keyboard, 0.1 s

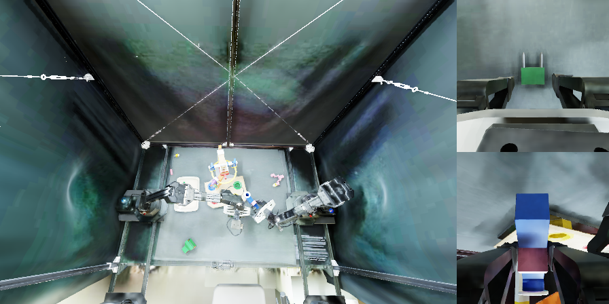R 176 1161 228, -49 71 50, -73 -2 -68, 26. L 75 1218 161, -2 96 -26, -100 0 8, 45. Camera 1240, 2 90 44, 100 -2 0

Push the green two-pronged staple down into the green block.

R> x26 L> d1 f1
